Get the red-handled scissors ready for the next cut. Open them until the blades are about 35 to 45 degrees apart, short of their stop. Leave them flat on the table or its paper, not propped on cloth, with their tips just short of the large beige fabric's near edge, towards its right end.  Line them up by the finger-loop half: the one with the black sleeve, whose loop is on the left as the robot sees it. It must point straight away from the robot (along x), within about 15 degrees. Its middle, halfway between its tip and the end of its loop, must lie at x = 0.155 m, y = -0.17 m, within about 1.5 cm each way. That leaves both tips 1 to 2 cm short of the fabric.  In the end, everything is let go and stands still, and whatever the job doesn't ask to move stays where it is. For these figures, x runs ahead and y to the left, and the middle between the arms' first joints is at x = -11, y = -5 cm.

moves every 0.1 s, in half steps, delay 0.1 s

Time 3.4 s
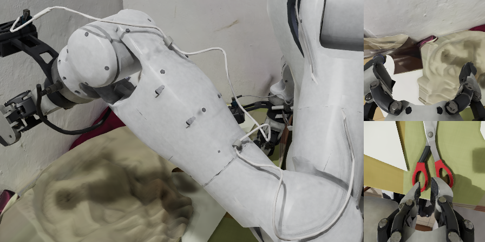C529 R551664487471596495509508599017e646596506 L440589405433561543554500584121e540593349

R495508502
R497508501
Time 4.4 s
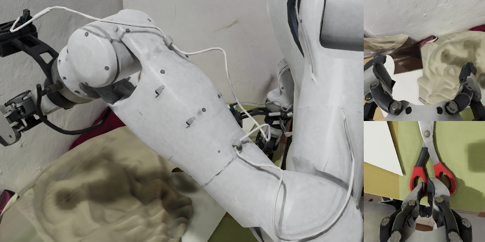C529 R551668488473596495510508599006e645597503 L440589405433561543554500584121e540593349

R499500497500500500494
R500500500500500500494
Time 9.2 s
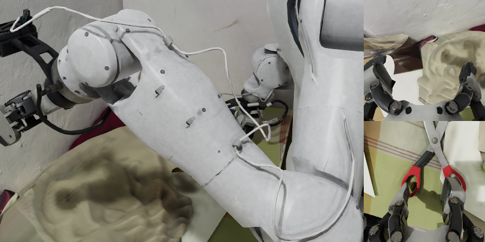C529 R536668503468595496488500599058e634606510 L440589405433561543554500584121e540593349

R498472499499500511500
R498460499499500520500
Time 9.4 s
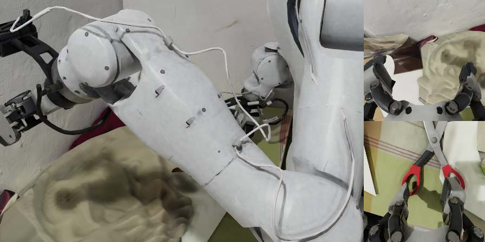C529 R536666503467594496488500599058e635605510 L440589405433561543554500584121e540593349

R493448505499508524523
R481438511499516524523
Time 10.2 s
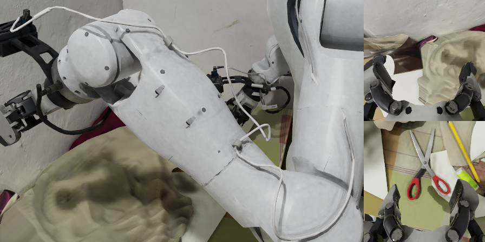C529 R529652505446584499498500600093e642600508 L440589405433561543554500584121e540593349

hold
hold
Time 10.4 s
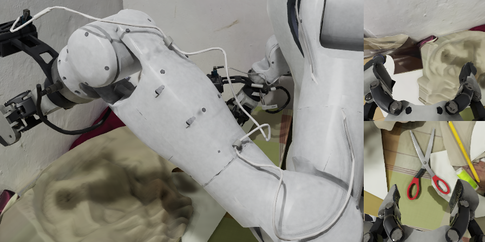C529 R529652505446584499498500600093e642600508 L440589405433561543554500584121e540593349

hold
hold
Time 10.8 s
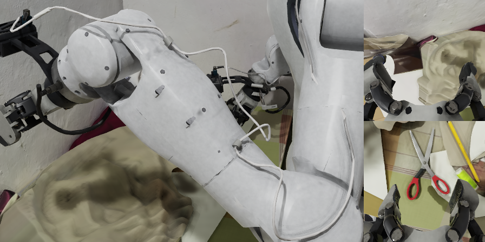C529 R529652505446584499498500600093e642600508 L440589405433561543554500584121e540593349

hold
hold
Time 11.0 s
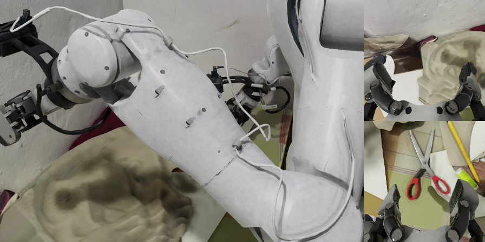C529 R529652505446584499498500600093e642600508 L440589405433561543554500584121e540593349

hold
hold
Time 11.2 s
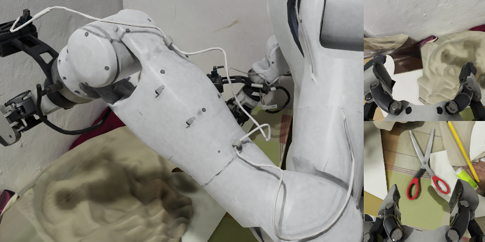C529 R529652505446584499498500600093e642600508 L440589405433561543554500584121e540593349

done
